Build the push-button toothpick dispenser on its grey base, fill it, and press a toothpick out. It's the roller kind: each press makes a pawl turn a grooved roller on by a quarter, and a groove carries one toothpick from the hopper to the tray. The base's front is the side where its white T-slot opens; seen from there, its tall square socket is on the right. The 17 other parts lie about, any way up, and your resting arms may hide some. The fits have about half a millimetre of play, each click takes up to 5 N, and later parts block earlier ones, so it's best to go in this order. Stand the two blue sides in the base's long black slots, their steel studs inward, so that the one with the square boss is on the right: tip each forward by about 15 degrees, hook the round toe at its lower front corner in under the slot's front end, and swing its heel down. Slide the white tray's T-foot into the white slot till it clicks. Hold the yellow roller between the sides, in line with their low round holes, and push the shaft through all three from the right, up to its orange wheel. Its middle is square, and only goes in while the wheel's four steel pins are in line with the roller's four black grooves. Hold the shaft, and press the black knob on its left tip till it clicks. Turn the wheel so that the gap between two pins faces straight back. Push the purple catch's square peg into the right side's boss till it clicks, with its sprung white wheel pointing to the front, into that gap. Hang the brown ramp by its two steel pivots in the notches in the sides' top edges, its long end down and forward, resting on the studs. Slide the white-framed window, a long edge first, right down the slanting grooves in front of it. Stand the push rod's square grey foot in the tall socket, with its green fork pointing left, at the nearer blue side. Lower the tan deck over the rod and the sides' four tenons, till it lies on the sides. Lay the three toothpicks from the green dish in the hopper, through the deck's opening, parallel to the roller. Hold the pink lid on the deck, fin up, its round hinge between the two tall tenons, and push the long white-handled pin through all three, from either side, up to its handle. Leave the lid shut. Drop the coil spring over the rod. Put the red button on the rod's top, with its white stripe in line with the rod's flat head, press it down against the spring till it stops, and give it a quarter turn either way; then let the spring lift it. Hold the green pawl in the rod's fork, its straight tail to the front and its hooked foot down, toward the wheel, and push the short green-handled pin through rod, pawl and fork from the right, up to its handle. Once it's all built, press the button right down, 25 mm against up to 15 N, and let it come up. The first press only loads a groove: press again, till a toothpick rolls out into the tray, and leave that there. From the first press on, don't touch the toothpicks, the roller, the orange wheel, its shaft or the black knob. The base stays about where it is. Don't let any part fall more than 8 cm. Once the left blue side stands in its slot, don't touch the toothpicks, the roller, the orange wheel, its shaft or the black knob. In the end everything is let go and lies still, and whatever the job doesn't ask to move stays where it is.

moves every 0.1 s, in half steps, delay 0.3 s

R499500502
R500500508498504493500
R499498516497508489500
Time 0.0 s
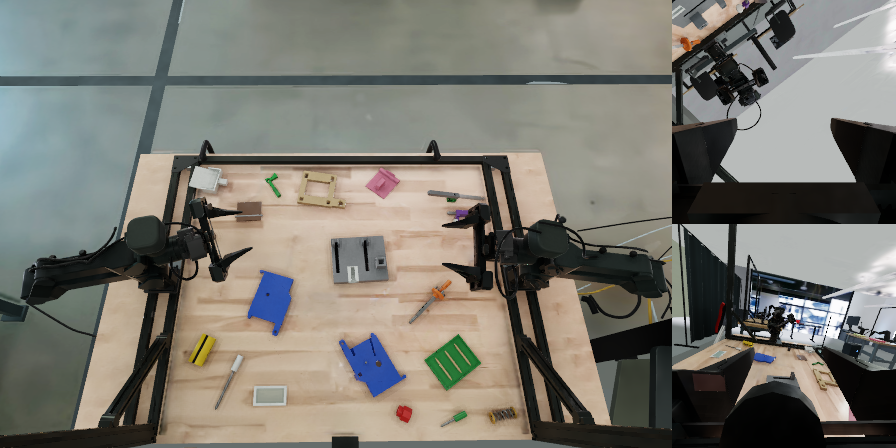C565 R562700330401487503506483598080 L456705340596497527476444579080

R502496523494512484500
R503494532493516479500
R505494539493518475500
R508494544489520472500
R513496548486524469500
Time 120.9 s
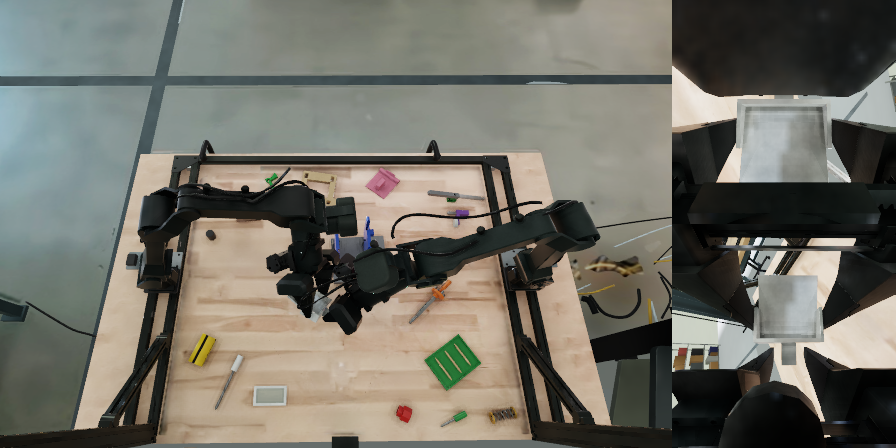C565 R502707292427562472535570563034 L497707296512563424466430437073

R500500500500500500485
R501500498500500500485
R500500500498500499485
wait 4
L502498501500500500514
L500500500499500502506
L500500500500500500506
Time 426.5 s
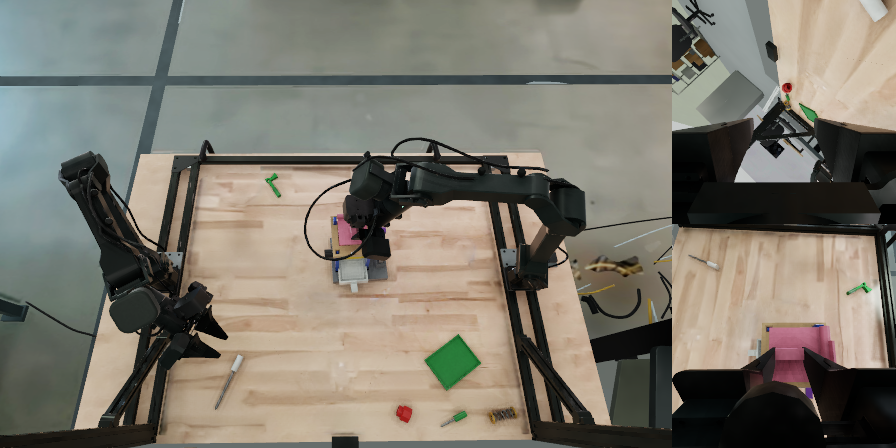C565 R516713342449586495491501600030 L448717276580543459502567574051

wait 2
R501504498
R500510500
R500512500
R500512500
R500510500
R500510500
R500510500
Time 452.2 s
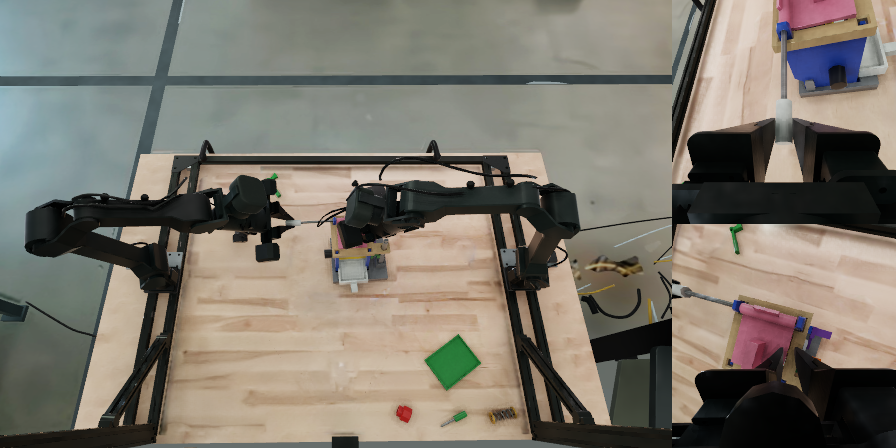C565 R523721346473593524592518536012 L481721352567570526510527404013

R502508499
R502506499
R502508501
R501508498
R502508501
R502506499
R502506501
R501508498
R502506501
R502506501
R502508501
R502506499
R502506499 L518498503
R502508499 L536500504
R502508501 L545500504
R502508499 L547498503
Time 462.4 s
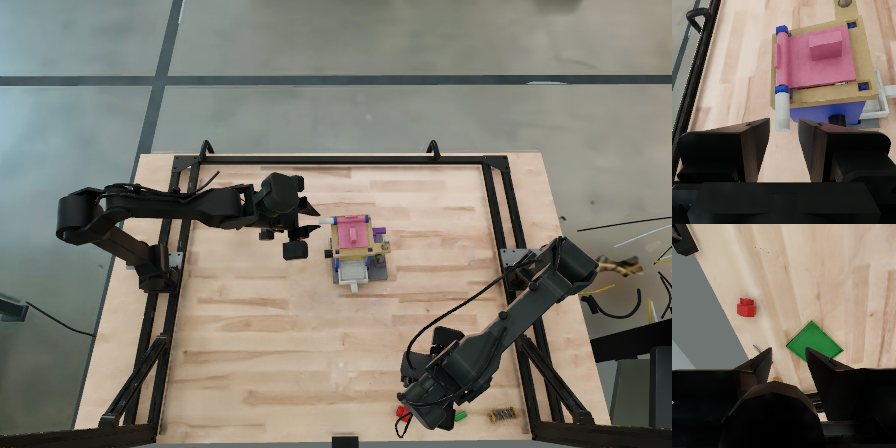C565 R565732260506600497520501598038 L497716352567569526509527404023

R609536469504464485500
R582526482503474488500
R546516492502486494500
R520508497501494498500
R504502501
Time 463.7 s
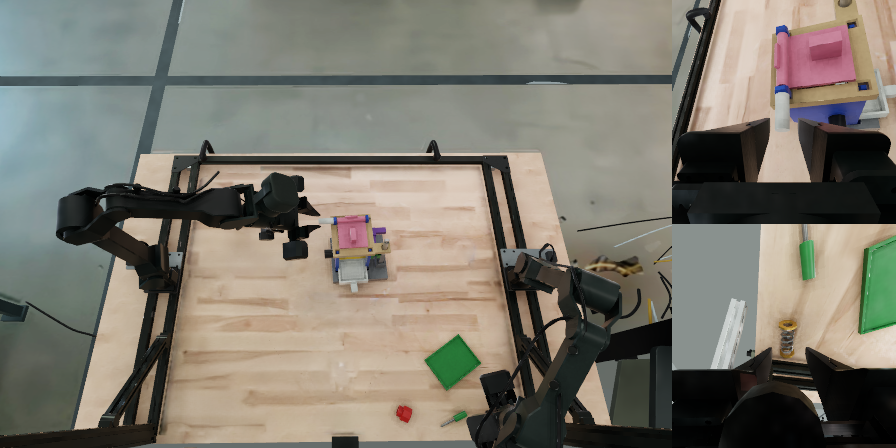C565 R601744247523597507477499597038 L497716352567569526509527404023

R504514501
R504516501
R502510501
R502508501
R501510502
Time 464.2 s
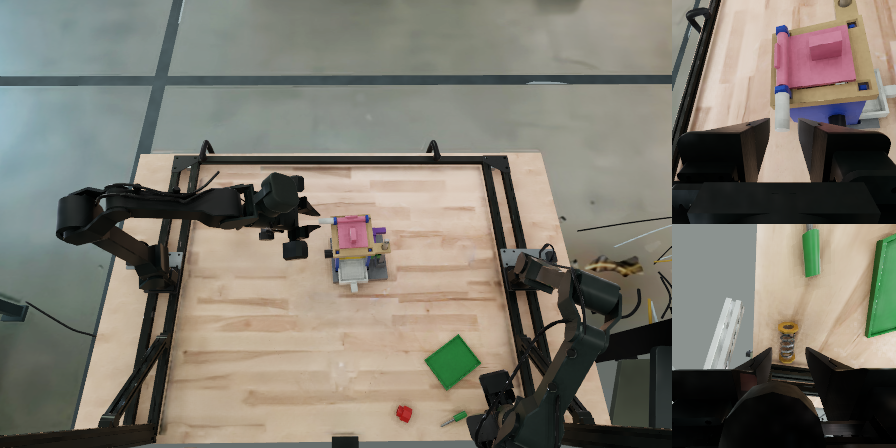C565 R602747247523597507477499597038 L497716352567569526509527404023

R504512501
R502512501
R502508501
R502508501
R504510499
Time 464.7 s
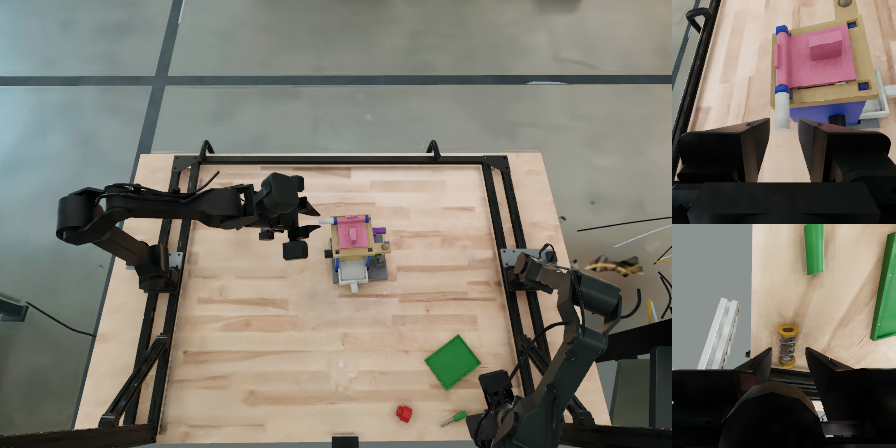C565 R602750247523597507477499597038 L497716352567569526509527404023

R504510501
R504510501
R502510501
R502510501
R504510501
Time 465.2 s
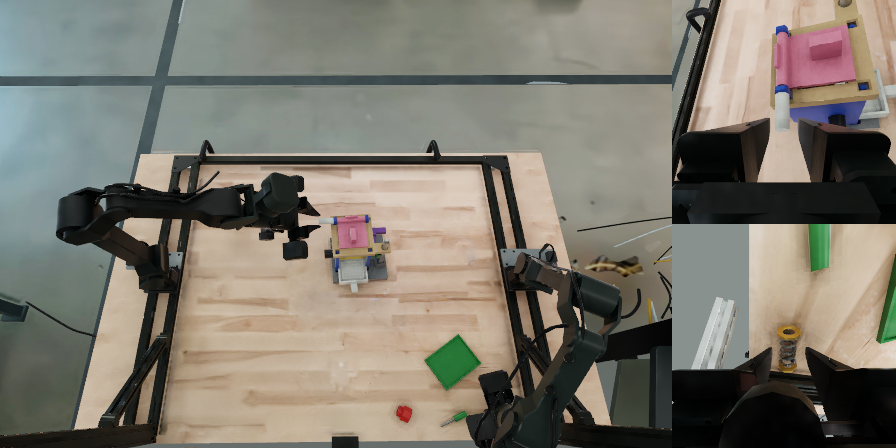C565 R603752247523597507477499597038 L497716352567569526509527404023

R502508501
R500504500
hold
R500500500500500500462
R502502501500500500462
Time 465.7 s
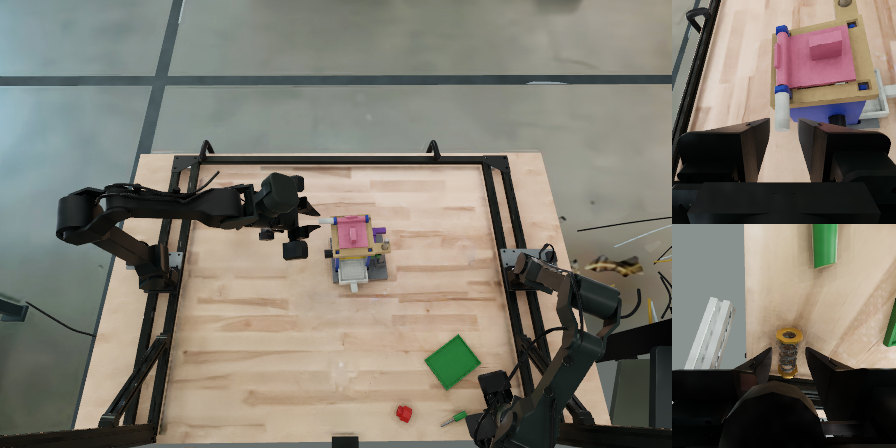C565 R604754247523597507477499597038 L497716352567569526509527404023

R500500500500500500475
R500502500500500500481
R500500500500500500481
R502500501500500500481
hold
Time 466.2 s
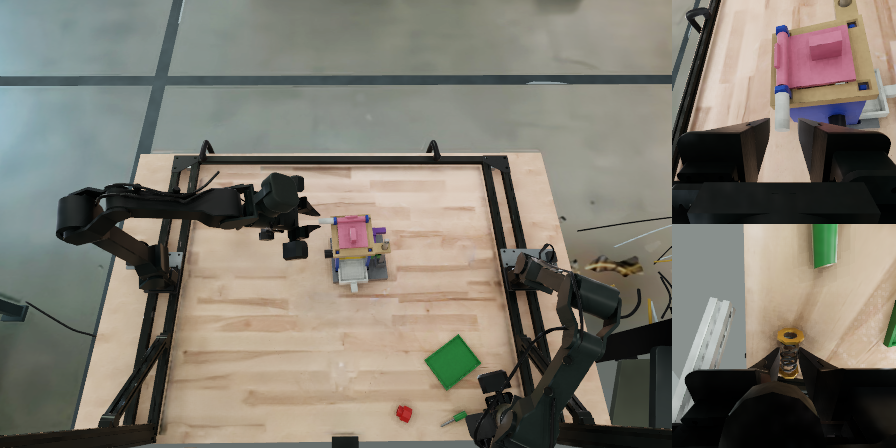C565 R604754247523597507477499597020 L497716352567569526509527404023

hold
hold
hold
R500488500
R500476500
R501476498
R500488500
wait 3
L499494504504504501500
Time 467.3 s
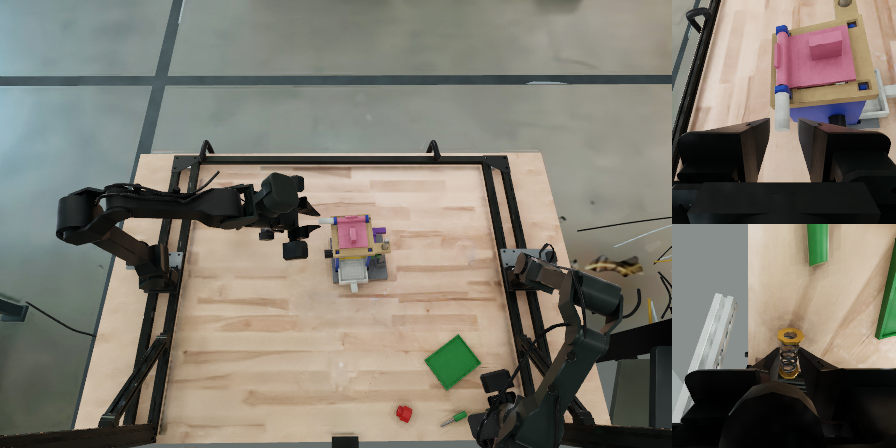C565 R604751248523597507477498597020 L497716352567569526509527404023

L494476507515512504500
L489454509526522510500
L484444512532526513500
L482446513530524513500
L485464508521518508500
L493484502510508503500
L500496500
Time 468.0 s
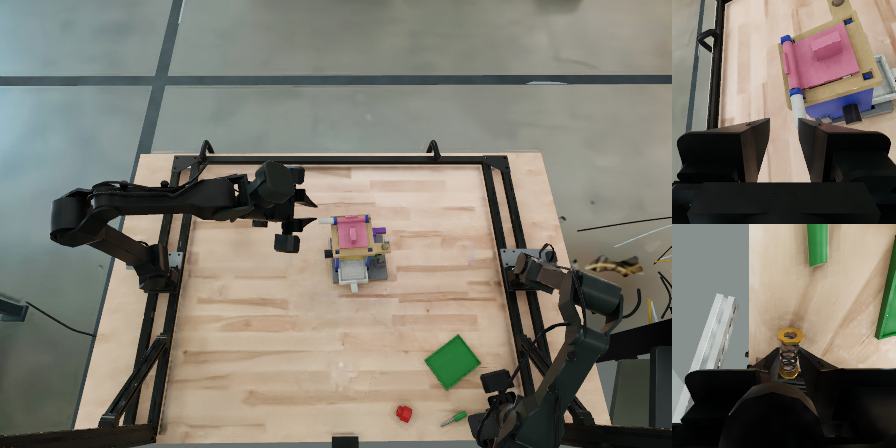C565 R604751247523597507477499597020 L494708354566569528493543410023

hold
hold
hold
hold
R492498500498500501490
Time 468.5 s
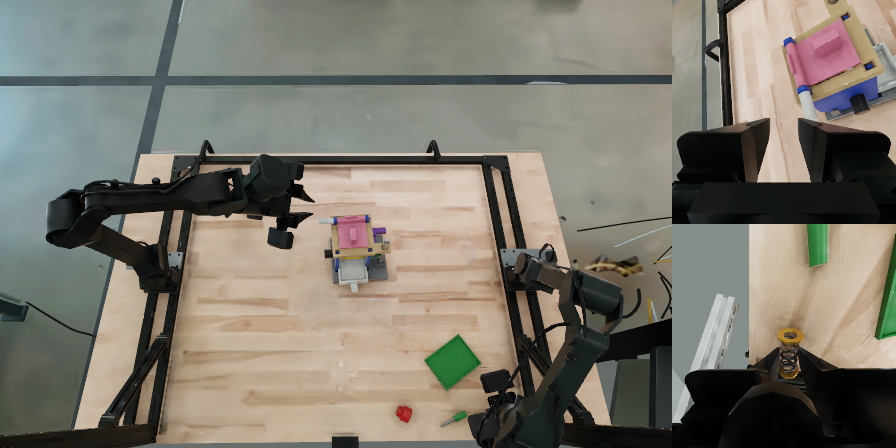C565 R604751247523597507477499597020 L493705354566569529487549414023

R470488504490502505490
R440474512482506513490
R414460523473508521490
R390448537468510530490
R372438555468512541490
R364428576469514549490
R365420601471518558490
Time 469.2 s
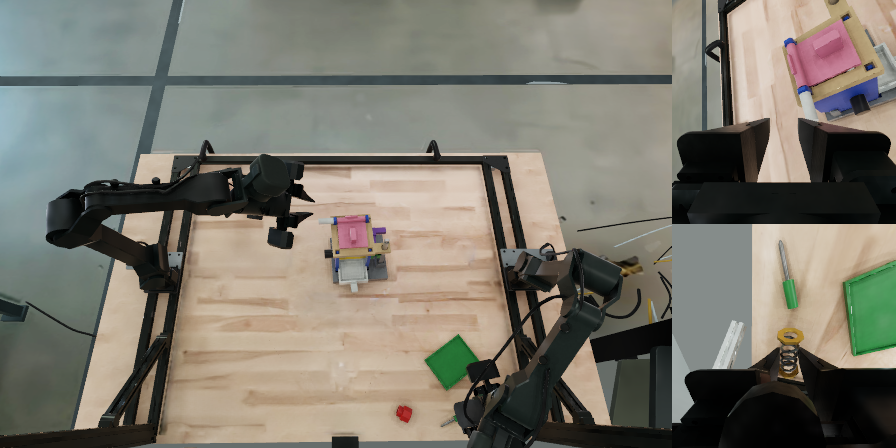C565 R591745250513599491481511598020 L493705355567569529487549414023

R371412625477522566490
R386408644486526571490
R407406658496528572490
R431410668505532570490
R456416668512536568490
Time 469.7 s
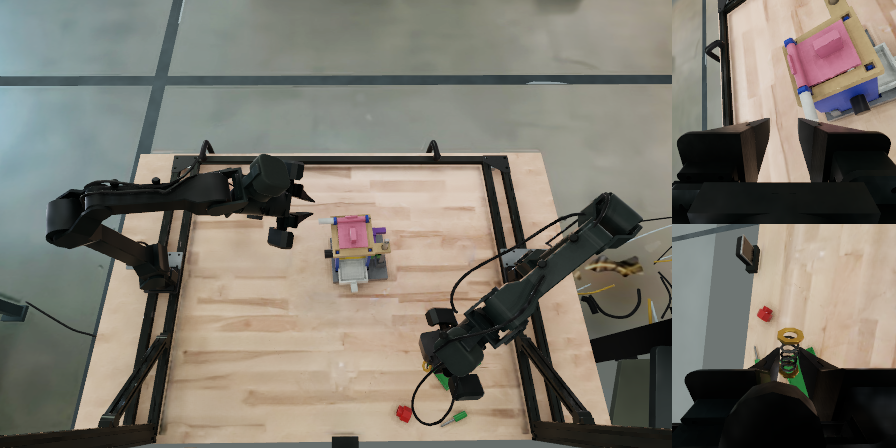C565 R558726273464588469485528595020 L493705355567569529487549414023

R482422659518536561490
R502432646522536554490
R516442625522532546490
R521456600519528535490
R521468573516522525490
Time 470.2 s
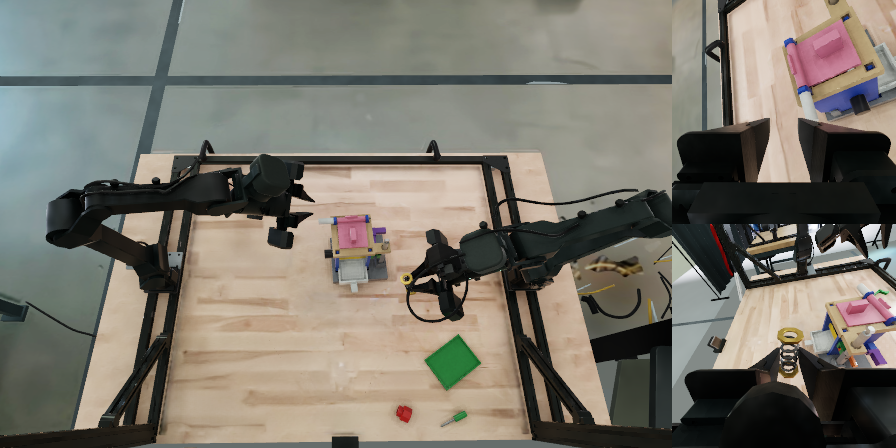C565 R544705313416553491499515599020 L493705355567569529487549414023

R516482540511514513490
R508494517505506505490
hold
hold
hold
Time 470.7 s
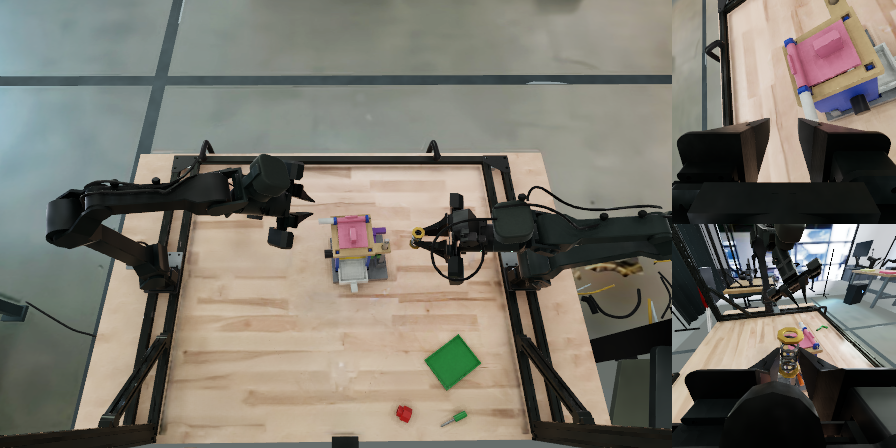C565 R547696332406531513515503599020 L493705355567569529487549414023

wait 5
R491500502
R473504507501502502490
R453512512503504505490
R443520517504504507490
R445528519507504506490
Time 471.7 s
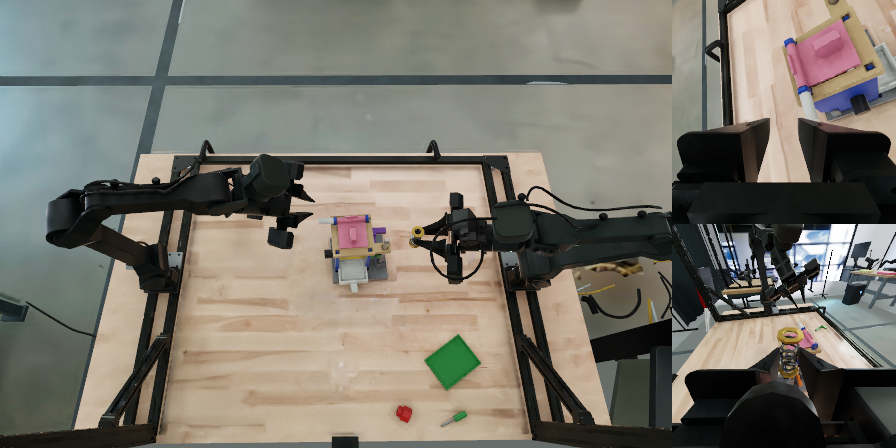C565 R546697333406530514515503599020 L493705355567569529487549414023

R455526520505504505490
R471518513
R488508505
R498502501
R498502499
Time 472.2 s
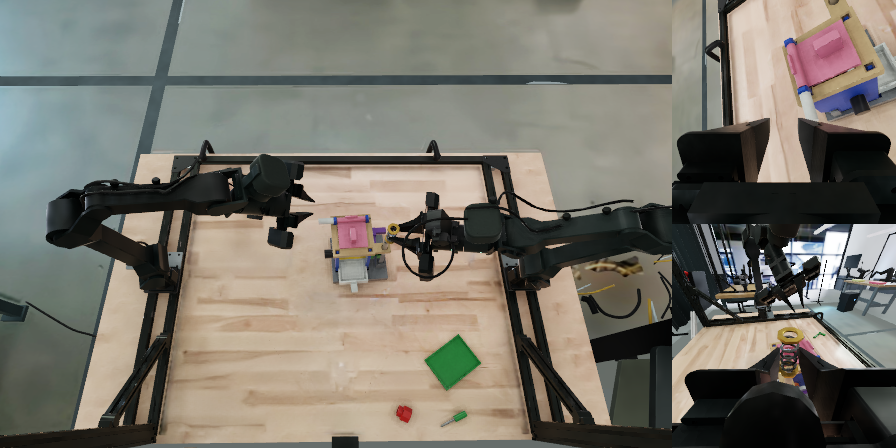C565 R534702337405525518518500598020 L493705355567569529487549414023

hold
hold
hold
hold
R501504498502502501490
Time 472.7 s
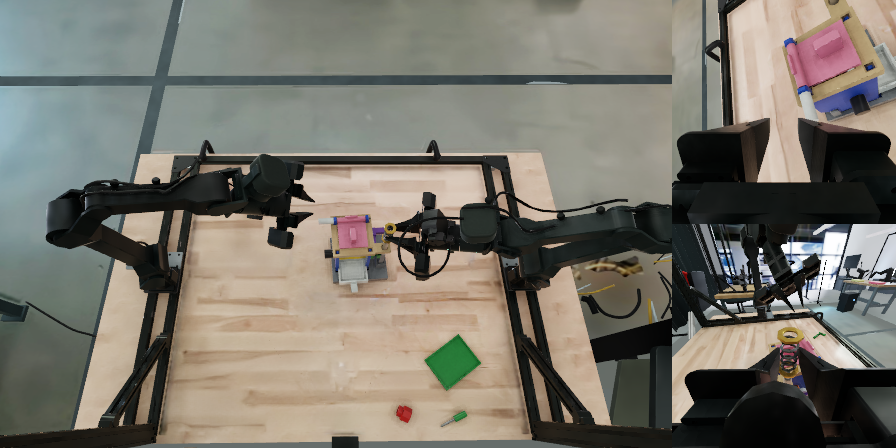C565 R533703337405525518518500598020 L493705355567569529487549414023

R499510496
R501510498500504500490
R500508500
R499510502
R500512500
R500508500
